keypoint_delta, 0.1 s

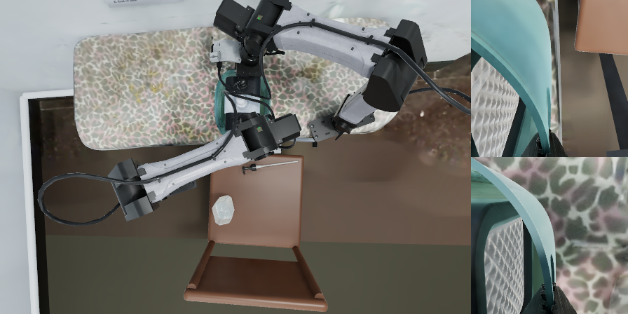R -23 717 245, -24 97 -9, 2 9 100, 3. L -27 712 47, -18 98 10, -3 9 -100, 3. Camera 849, -6 100 0, 100 6 0

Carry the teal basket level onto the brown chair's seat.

R514492430494499509495498500 L516495426496498502492499493
